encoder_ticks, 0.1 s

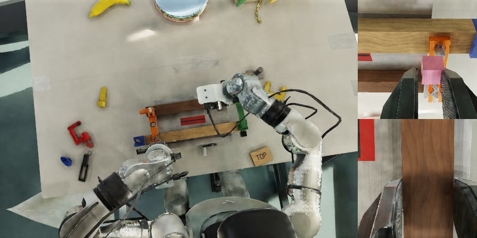R joints -89 -34 74 27 32 35 63, 338 -15 83, -2 42 -91, 100 5 0, 30. L joints -123 94 -109 -42 12 -24 -64, 213 152 150, 35 2 -94, -5 100 0, 13. Camera 176 101 833, 16 -2 -99, -10 -99 0
1031,1657,2890,2357,2409,2449,2769,30,651,3113,813,1571,2184,1777,1315,13

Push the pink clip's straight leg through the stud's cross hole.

1031,1657,2890,2357,2409,2449,2769,0,649,3120,814,1561,2183,1781,1309,0
